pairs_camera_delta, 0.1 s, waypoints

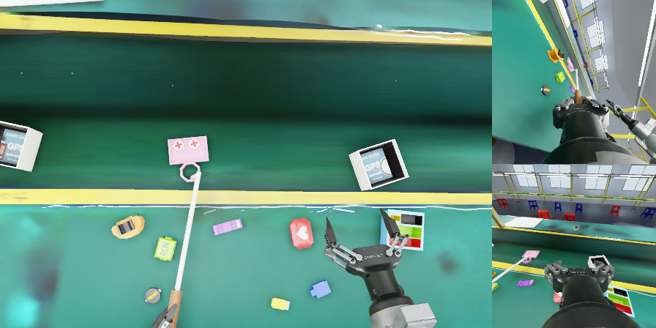R 202 90 689, -13 -74 66, 99 -14 4, 102. L -150 290 735, 47 -77 43, 43 -22 -87, 20. Camera 868, 6 -13 -99

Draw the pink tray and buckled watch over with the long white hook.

L: position x=+1 y=-1 z=-10 rotation rx=-0.1 ry=+0.4 rz=+0.7 grip=-20
